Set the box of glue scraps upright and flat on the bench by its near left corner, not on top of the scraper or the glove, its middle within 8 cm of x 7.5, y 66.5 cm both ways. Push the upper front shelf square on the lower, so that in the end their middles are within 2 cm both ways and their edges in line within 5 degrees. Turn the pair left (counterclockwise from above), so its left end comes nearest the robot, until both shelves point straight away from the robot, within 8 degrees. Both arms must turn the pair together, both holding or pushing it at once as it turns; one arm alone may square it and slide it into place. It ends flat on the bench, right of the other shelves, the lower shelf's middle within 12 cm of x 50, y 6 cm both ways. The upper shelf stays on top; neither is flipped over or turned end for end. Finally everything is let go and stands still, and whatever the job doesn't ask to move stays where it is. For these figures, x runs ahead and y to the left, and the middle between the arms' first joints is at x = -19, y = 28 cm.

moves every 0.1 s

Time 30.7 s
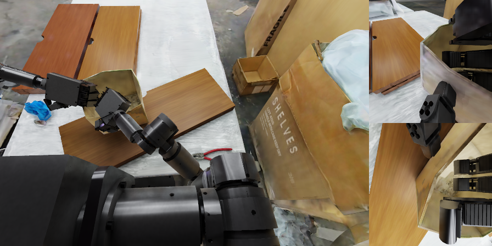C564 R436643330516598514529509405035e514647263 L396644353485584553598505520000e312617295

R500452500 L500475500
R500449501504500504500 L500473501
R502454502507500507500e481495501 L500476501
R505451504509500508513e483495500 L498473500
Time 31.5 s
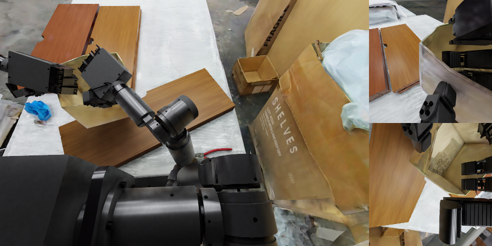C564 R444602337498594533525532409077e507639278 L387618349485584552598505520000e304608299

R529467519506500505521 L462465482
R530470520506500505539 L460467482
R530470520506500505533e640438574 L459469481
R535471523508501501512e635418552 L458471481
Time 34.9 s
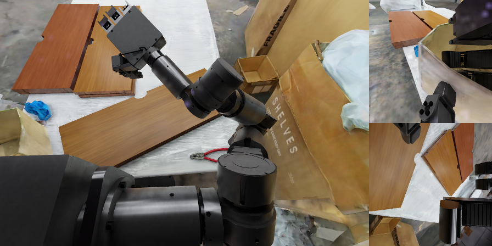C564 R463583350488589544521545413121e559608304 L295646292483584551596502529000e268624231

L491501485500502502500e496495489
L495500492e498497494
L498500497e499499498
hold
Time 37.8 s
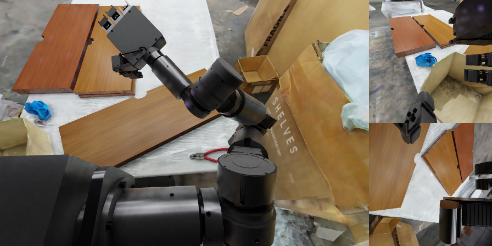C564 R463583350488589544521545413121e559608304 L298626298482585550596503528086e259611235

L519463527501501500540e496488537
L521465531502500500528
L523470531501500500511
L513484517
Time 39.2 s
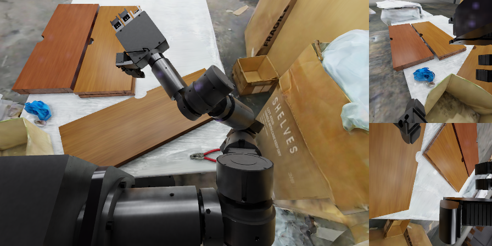C564 R466590357489592539505539408121e552617302 L307611311483584552596503528121e255602248

R513527515491516507500e472528491
R516531513490518508500e469530487
R519536511488520508500e466531483
R521540505486521509500e463530480
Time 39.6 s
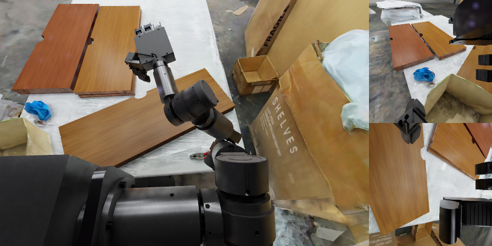C564 R473604362488596526474522406121e538629295 L307611311483584552596503528121e255602248

R522544498485523511500e461529476
R523548491484525511500e459526473
R523550482482526511500e458522471
R521550474481526512500e458518469
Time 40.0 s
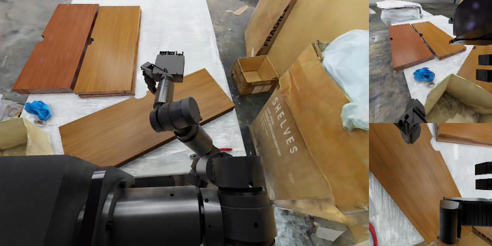C564 R484625357479598507440492421121e521640283 L307611311483584552596503528121e255602248

R519549466481526512500e459514468
R515548459480526512500e461510468
R511544454480526512500e461505469
R507538451481525511500e464502471
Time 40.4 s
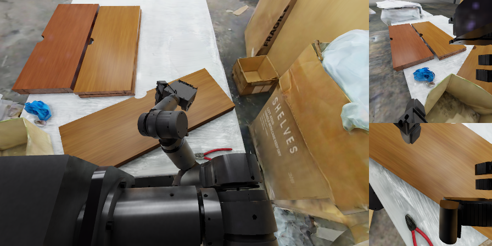C564 R491645339462592489419462456121e505643269 L307611311483584552596503528121e255602248

R503533450482524510500e468499474
R499527452483522509500e471497476
R496521455485519509500e475495479
R495515461488517507500e479495483
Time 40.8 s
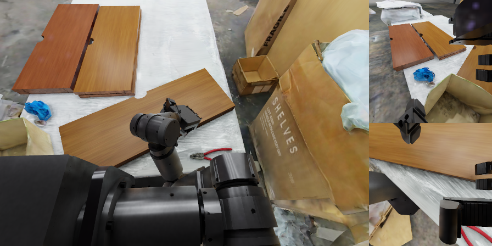C564 R491656319447583482417445495121e493642259 L307611311483584552596503528121e255602248

R495511469490513505500e484495487
R495508477492510504500e488496491
R496504487496506503500e493497495
R499501495e498499498
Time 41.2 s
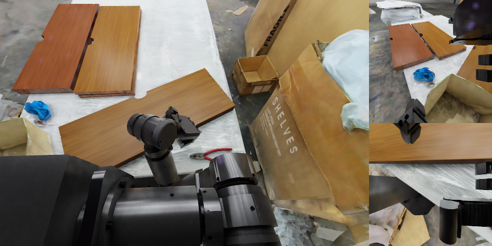C564 R489658311441578482420441510121e489641256 L307611311483584552596503528121e255602248

hold
hold
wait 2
L500500501e500500500
L501500504502501501500e499498501
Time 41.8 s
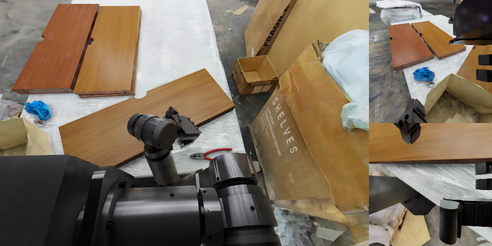C564 R489658311440578482420441510121e489641256 L307612311483583552596503527121e255602249

L502500508505502502500e498494503
L502501513506502504500e498491505
L503501517507503505500e497488507
L505500520510505505500e497485509
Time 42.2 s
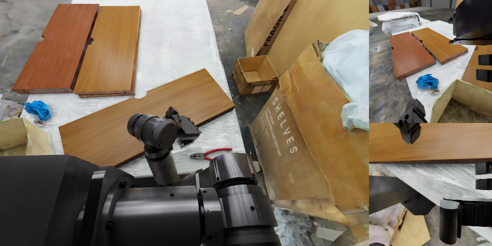C564 R489658311440578482420441510121e489641256 L308612317480576562597506523121e254598251

L506501522511506506500e497483510
L507501524512507508500e498481512
L509501526513508509500e499479514
L510502527514509509500e500477515
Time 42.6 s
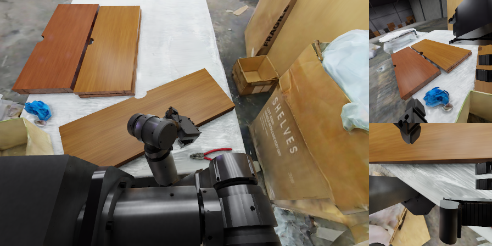C564 R489658311440578482420441510121e489641256 L311612328481559578598515513121e253589256

L512503528516511510500e501476516
L513503528516513510500e502476518
L515503527516514511500e504475519
L517505525516515511500e506476519
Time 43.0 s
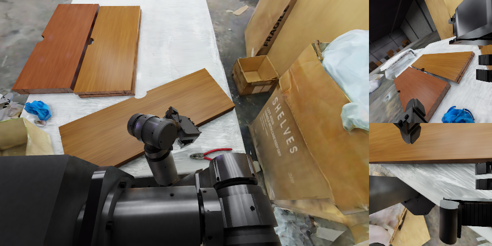C564 R489658311440578482420441510121e489641256 L317613341492534594596529498121e254579264

L519506523516517511500e508476520
L521508520516518512500e509476520
L522509517516520512500e511477520
L522510515515521511500e513479520
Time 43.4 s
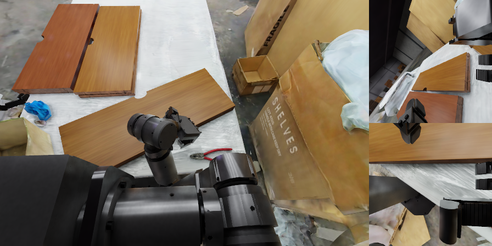C564 R489658311440578482420441510121e489641256 L327616349517511598585548480121e258569273

L522511512514521511500e514480519
L522512508514521511500e515481519
L522513505512521510500e515483518
L521513503511521510500e517484518
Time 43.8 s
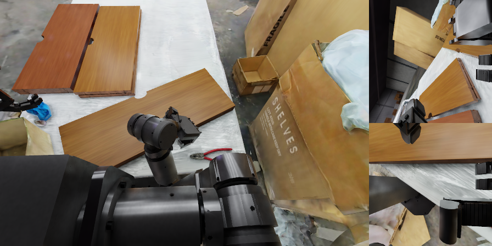C564 R489658311440578482420441510121e489641256 L337621353548497588567566465121e264561281

L519515500510521509500e517486516
L516514499509520508500e516488514
L514514498507517508500e515490513
L512512498506515507500e514492511
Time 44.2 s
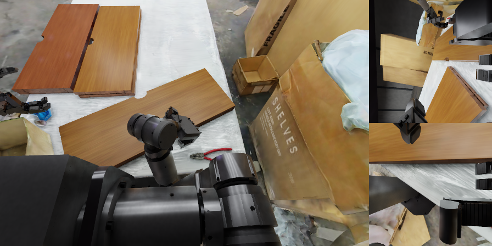C564 R489658311440578482420441510121e489641256 L344627352572495569546578458121e271557287

L509510497505514505500e511493509
L506509497504511504500e509494507
L504507498503507503500e507496505
L502504499501504502500e504498503
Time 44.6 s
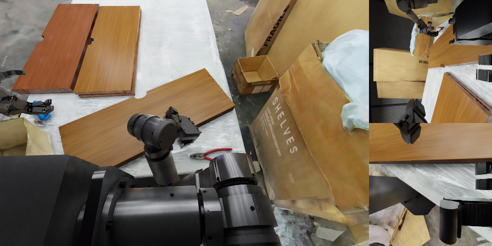C564 R489658311440578482420441510121e489641256 L347630352582495558536582456121e274554290

Le502499502
hold
hold
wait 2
R500501500 L504503503499501502500
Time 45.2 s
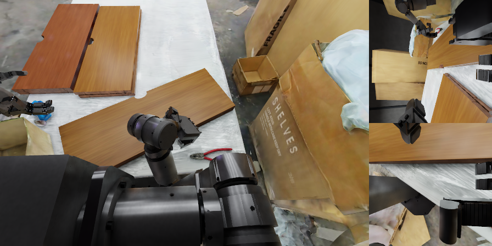C564 R489658311440578482420441510121e489641255 L347631352582497557534582455121e275554291

R500503501 L508507506498501504500
R499504501e488495487 L509509506498501505500
R499504500e486494485 L508509506498502505500
R499504500 L508509506497502505500
